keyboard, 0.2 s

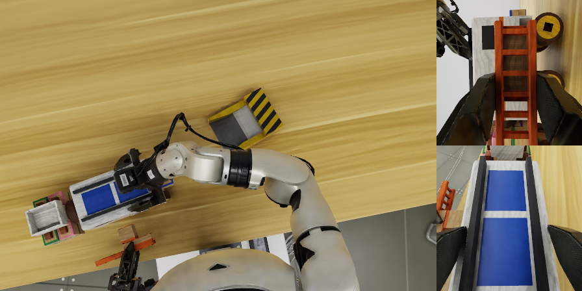R -186 731 60, -73 64 -26, -36 -4 93, 79. L -183 812 -58, 17 -2 99, -2 100 2, 31. Camera 894, 0 98 20, 100 0 0

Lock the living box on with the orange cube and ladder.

L> d3 f3 w4 x31
